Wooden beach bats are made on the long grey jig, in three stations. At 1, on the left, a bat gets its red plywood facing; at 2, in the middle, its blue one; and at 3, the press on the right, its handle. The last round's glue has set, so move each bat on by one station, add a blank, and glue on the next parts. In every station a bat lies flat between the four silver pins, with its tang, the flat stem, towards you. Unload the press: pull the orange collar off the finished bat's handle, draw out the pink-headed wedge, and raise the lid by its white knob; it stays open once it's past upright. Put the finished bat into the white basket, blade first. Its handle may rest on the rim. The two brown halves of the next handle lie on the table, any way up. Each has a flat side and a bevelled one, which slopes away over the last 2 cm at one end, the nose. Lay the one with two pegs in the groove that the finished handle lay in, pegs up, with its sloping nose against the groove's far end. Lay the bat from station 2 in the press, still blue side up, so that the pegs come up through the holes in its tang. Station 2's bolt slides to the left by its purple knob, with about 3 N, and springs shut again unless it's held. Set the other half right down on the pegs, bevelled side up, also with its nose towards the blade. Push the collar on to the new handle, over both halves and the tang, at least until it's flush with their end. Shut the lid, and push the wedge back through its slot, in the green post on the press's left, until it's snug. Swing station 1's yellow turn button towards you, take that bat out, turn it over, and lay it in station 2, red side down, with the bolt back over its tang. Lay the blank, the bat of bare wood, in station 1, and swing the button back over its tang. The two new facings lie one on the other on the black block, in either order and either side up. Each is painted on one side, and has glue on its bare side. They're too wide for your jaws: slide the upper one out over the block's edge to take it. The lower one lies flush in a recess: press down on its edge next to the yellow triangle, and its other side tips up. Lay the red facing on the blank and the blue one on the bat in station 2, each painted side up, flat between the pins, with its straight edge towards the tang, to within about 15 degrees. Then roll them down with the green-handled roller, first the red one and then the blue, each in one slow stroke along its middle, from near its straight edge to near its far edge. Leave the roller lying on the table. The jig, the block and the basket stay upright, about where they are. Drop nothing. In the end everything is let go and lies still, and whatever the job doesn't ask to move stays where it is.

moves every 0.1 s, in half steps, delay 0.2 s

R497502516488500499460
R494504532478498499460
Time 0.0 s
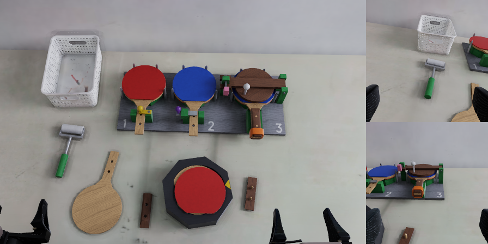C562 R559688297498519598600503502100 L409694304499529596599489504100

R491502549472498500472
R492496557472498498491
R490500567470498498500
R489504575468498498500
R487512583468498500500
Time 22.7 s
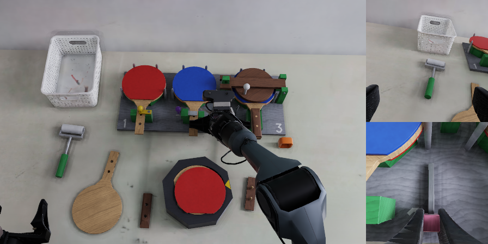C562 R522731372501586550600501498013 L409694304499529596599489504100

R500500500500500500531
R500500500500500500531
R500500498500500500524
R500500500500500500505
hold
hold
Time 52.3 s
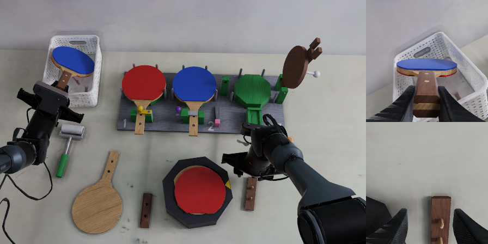C562 R542727330499600500598501480045 L417702386508531595587545478024

R510504493 L496516498
R506502498 L496518498
R506502498 L496520498
R506502496 L496516498
R506502496 L496510500
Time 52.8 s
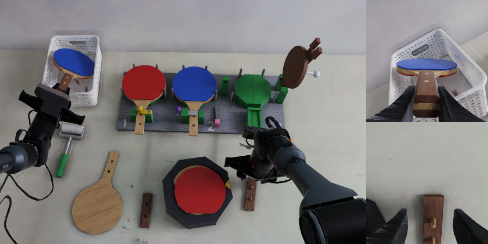C562 R544728328500600500598500481045 L417705385508531595587545478024

R506500496 L496506500
R504500498 L494502500
L496502500
L496500500
L494500500
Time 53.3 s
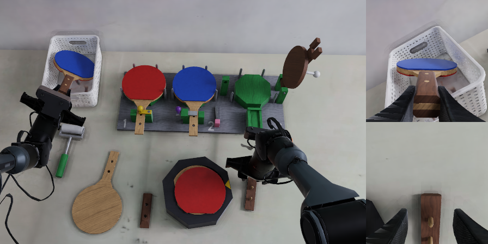C562 R544728328500600500598500481045 L417706385508531595587545478024

L496500500
hold
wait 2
L500500500500502500524
L500500500500502500524
L500502500500500500521
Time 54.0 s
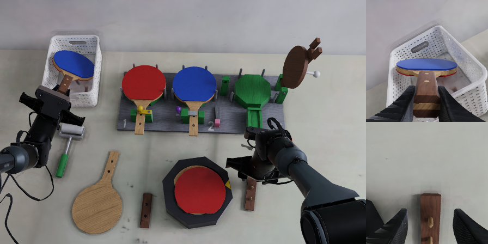C562 R544728328500600500598500481045 L416706385508531595587545479025

L500506498
L500508498
L500508498
L500506498
L499494478
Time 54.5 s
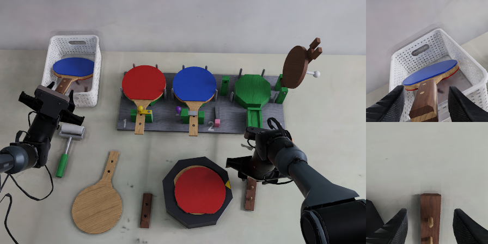C562 R544728328500600500598500481045 L416705386508529595586546479047

L495482458
R500500494 L495466450496500500500
R497500488 L495460456
R497500488 L496466470
R495500492 L497472480
R496500498 L499478486
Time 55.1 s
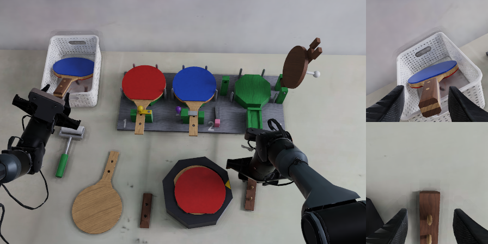C562 R545728327500600500598500481045 L416699380508529595586546479047

R496500500 L499482488
R496500500 L499484490
R496500500 L499486492
L499484492
L500484494
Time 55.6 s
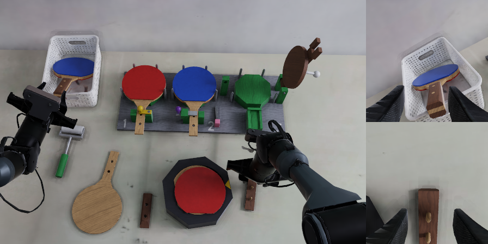C562 R545728326500600500598500480045 L416694378508530595586546479047

L500482496
L500486498
L500490498
L500492500
L500494500
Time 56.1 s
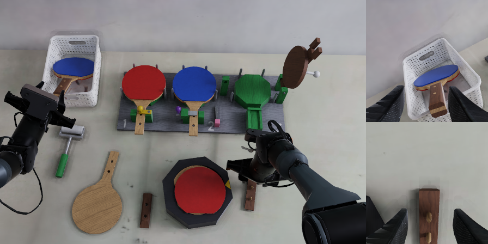C562 R545728326500600500598500480045 L416691377508531595586545478047

L498494500
L500494502
L498496502
hold
hold
hold
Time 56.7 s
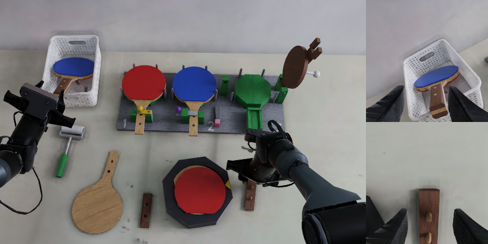C562 R545728326500600500598500480045 L416691377508531595586545478047

hold
R498512500
R498522502
R500520500
R500526498
R500526496
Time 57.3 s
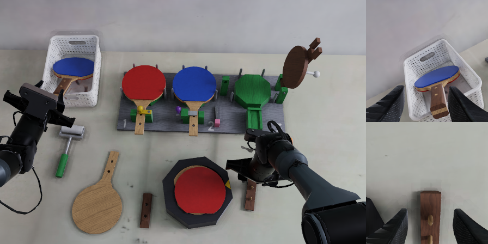C562 R544728327500600501598501480045 L415690377508531595586545478047

R500528496
R502528496
R502528496
R502528496
R500524494
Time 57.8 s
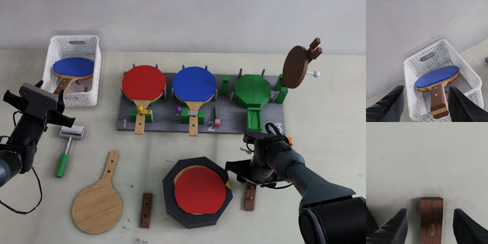C562 R544732327500600502598501480045 L415690377508531595586545478047

R500518494
R502514494
R502510494
R502510494
R502510494
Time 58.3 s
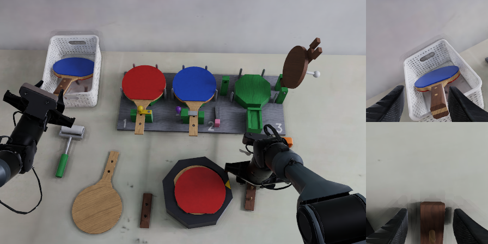C562 R544734327500600502598501480045 L415690377508531595586545478047

R502510494
R502508496
R502506498
R500502498
hold
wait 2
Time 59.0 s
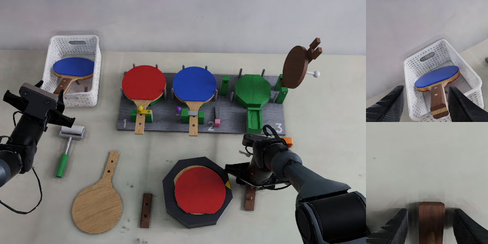C562 R544735327500600500598500480045 L415690377508531595586545478047

R500500500498500498460
R500500500498500498460
R500500500498500500468
R500498502500500500477
R498498504500500500477
R498498502500500500477
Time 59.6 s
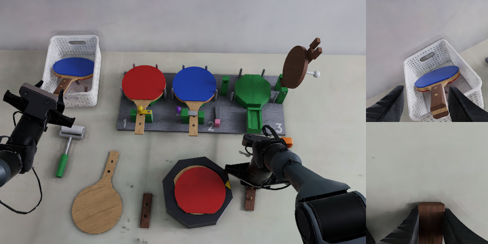C562 R544736327500600500598500481023 L415690377508531595586545478047

R498482502500502502490 L530496492496504502500
R500466502500506502490 L559492486492510507500
R498452500500508502490 L579490481491516509500
R496446502504516504490 L589490476489518511500
R494446504504524506490 L590492474489520509500
R494452504505528508490 L584492474489518509500
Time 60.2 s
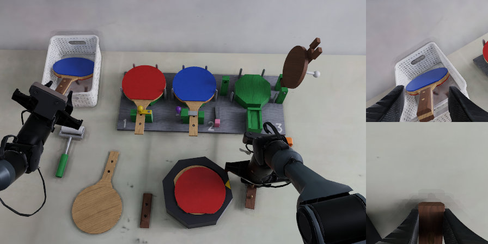C562 R544732327500600499598499479023 L423689375512534593584547472047

R492452507505532510490 L584492470489518509500
R490454507507534512490 L584492468489520509500
R490454507507534512490 L582492468489520509500
R488456507507536512490 L584492466488522507500
R486456507505536512490 L586492466489524509500
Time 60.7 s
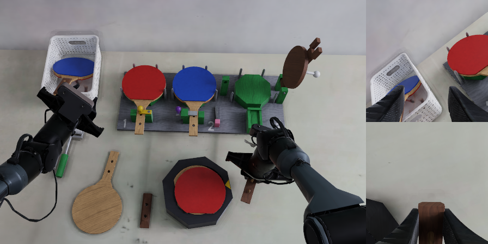C562 R543724328497600502592504462023 L440687370522542588576549457047

R485458509505536512490 L584492466489524509500
R482458507505536512490 L584492464488524507500
R478458507507536512490 L586492460488526507500
R476460508507534512490 L582492460488526505500
R474460508507534512490 L583494458488528505500
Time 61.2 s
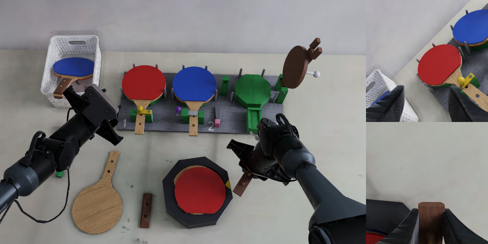C562 R541717330492600506581510442023 L457685364533550580565549443047

R472458508505534514490 L585494458488530505500
R474460506505532512490 L580496461488530505500
R474458506505534514490 L581498457488532505500
R472458506507536514490 L583504454488534503500
R476460506505532514490 L573510459488530503500
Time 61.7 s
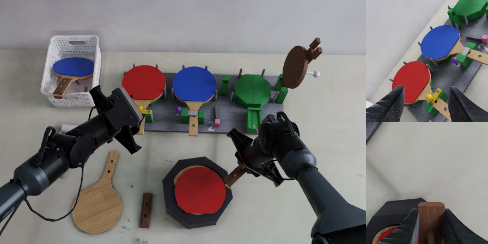C562 R536711331489599511565516426023 L473681357546555570552547429047

R476458506505534514490 L575510457488532505500
R476454508507536514490 L579510453486534503500
R478458505505532512490 L567510457488530503500
R478456505507534514490 L571510455488534503500
R478454505507536514490 L577510451488536501500
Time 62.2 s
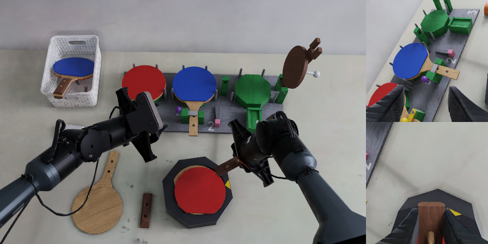C562 R532705333485597517545522413023 L487680349558560555536542417047

R482460505505530512490 L565510458490530501500
R482458505505532512490 L565512456490532501500
R484460505505530512490 L561512458490530501500
R486460505507528512490 L561510458490530499500
R492470503505520508490 L546512465492522499500
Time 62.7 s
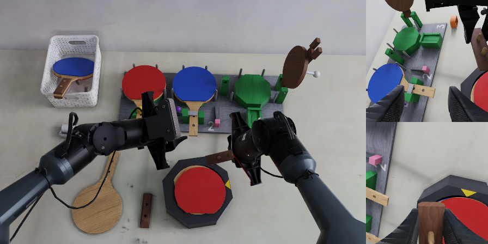C562 R528699334483596522523526406023 L499680342567562540519538409047

R494472502504516506490 L538510469494520500500
R494474502504514506490 L534510472494518500500
R494474502504514506490 L534510472494518500500
R494476500504514506490 L532510472494516498500
R496478500504512504490 L528510474494514498500
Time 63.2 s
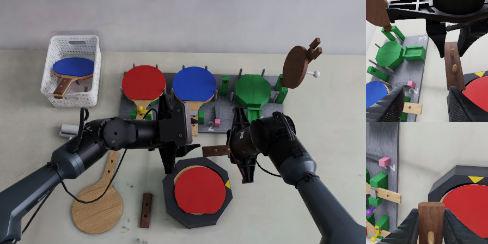C562 R526695335482595526509528404023 L506680338572563529507535407047

R496478500504510504490 L526510476494512498500
R496478502504508504490 L524510476494512500500
R496478502504508504490 L524510476494512500500
R498480500504508504490 L521510479496512500500
R500484498504504502490 L517510483496510500500
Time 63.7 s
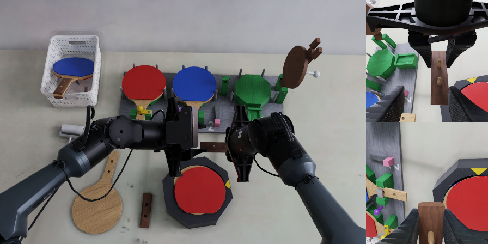C562 R525693335481594528501529404023 L510680335574563524502534406047

R500486498 L513510487496506500500
R500488500 L511510487496506500500
R500488500 L509510487496504500500
R502488500 L509510487
R502490500 L507508489
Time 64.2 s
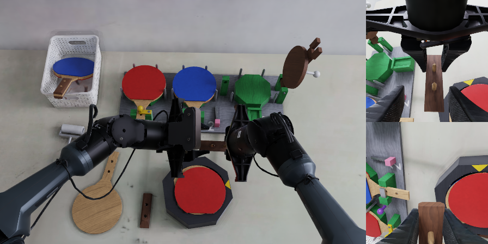C562 R524692336481594529498529404023 L511680334575563521498533406047

R502492500 L504506494
L502504498
hold
hold
hold
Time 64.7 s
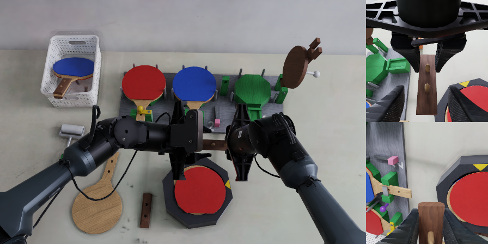C562 R524691336481593530498531405023 L512681333575563519497532405047

hold
L500512504
L503520508
L503526510
L499522510
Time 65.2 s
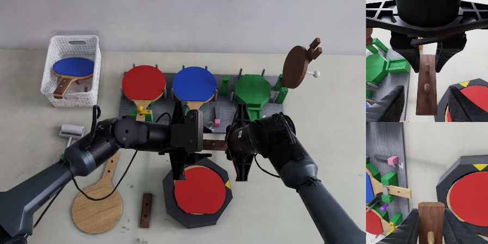C562 R524691336481593530498531405023 L513681333575563519497531405047

L497520512
L497520512498496502500
L497522512
L497524512
L497520514
